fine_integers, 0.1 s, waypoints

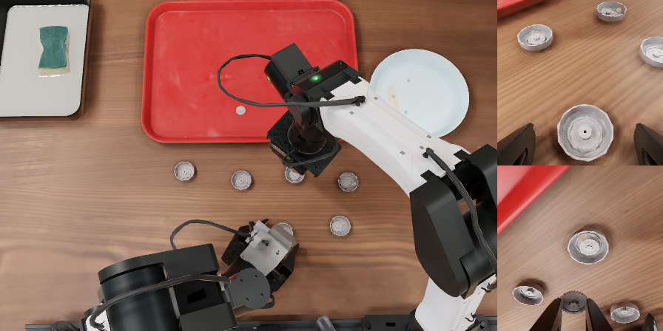R 284 -45 73, -9 15 -98, -65 -75 -5, 16. L 168 -22 13, 68 -57 -47, -65 -76 -1, 65. Camera 17 29 913, 30 0 -95, -2 -100 0
28360,-4541,7271,-28372,10503,2134,1637,16789,-2204,1299,22799,-8519,13749,6502

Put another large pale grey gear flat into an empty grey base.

21361,-4428,6771,-27647,10118,4275,1198,16789,-2204,1299,22894,-8410,13683,6468
